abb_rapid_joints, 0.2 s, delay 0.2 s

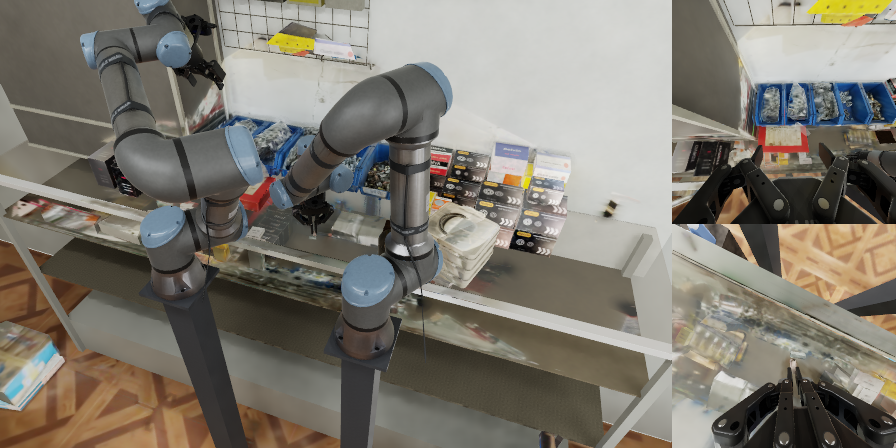R joints -33 -98 -133 -39 90 210, 327 -6 15, 0 0 -100, -46 89 0, 9. L joints -45 -54 -110 -85 69 41, 383 333 421, 49 -2 -87, 0 -100 2, 87. Camera -696 -447 978, 72 26 -65, 34 -94 0
T_ROB_R: MoveAbsJ [-32.6,-97.7,-133.4,-38.9,90.0,209.7], vmax, fine, tool0;
T_ROB_R: g_MoveTo 9.0;
T_ROB_L: MoveAbsJ [-45.0,-54.1,-110.0,-85.0,69.0,40.6], vmax, fine, tool0;
T_ROB_L: g_MoveTo 87.4;

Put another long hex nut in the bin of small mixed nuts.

T_ROB_R: MoveAbsJ [-32.8,-91.5,-130.2,-48.4,90.1,208.6], vmax, fine, tool0;
T_ROB_R: g_MoveTo 0.0;
T_ROB_L: g_MoveTo 87.5;
